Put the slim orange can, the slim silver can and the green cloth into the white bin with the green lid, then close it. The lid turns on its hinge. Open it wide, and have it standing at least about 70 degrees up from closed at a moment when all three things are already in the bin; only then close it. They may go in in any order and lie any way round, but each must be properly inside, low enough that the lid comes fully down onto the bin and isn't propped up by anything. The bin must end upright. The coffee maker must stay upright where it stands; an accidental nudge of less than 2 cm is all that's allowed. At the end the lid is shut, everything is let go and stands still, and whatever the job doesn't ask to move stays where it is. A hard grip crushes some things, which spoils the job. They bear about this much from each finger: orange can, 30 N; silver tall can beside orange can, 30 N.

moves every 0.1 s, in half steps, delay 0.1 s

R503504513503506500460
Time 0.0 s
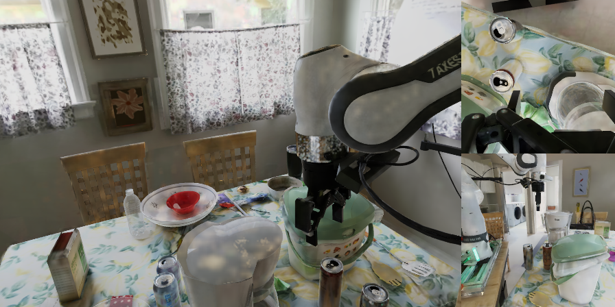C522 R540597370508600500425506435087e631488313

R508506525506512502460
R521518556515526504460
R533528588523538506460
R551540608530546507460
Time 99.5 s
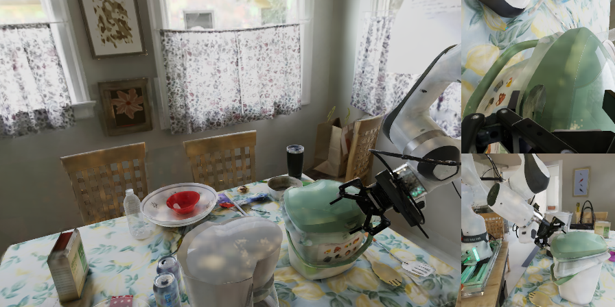C522 R565625423423560519456427551087e617489344

R516528493507510514500
R521512475505508507500
R527472465495500491500
R530436458486494476500
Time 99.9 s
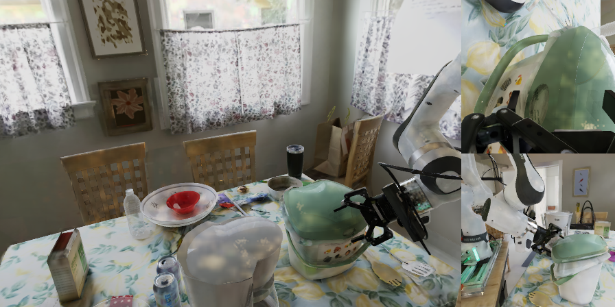C522 R567630421420556523461423551087e618490348

R533414460483492467500
R532402462484492463500
R523420467487496468500
R518444469491498474500
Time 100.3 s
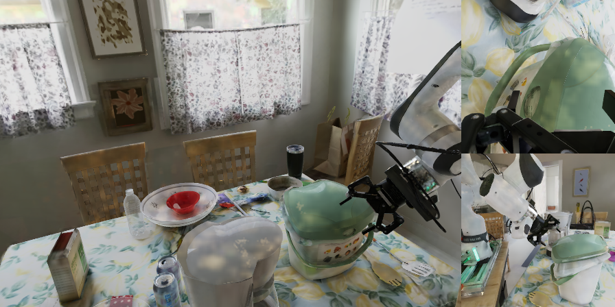C522 R571620417427567513448434554087e619487334

R515474476493502484500
R513496482496504489500
R510508488498504493500
R508512491497504495500
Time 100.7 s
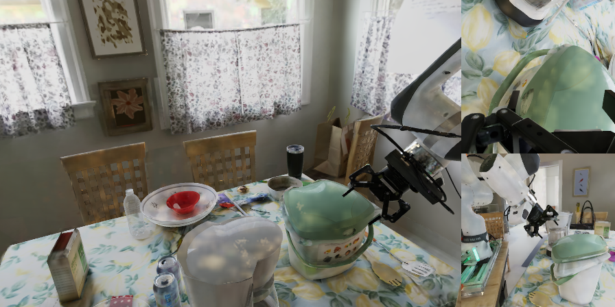C522 R572613415431572511443438555087e620486322

R505510494497502495500
R505508497497502495500
R504506498
R501504498
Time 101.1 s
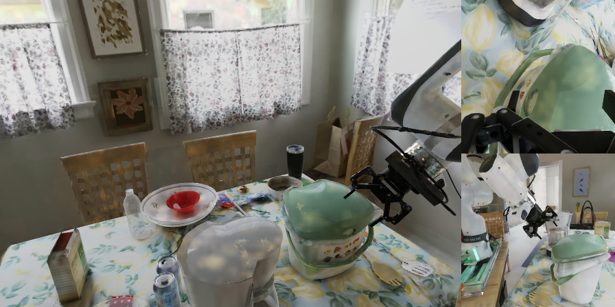C522 R573614414433573510443440556087e620486321

hold
hold
hold
hold
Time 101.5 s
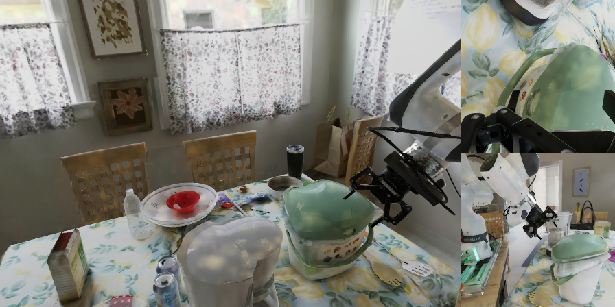C522 R573615414433574510442441556087e619486321

hold
hold
hold
hold
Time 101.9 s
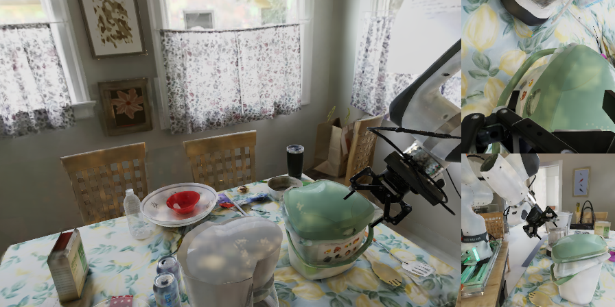C522 R573615414434574510442441556087e619486321

hold
hold
hold
hold
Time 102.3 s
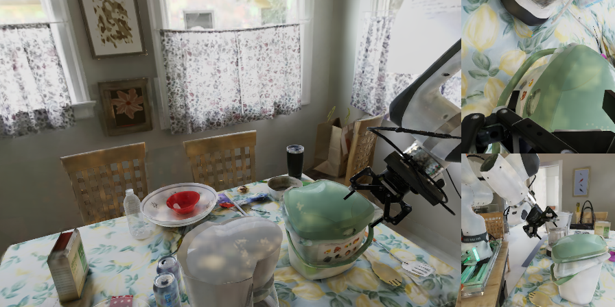C522 R573615414434574510442441556087e619486321

hold
hold
hold
hold
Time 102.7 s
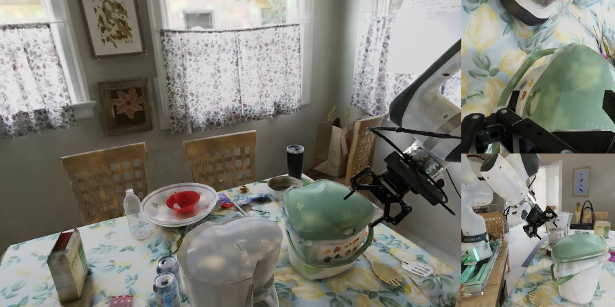C522 R573615414434574510442441556087e619486321

done
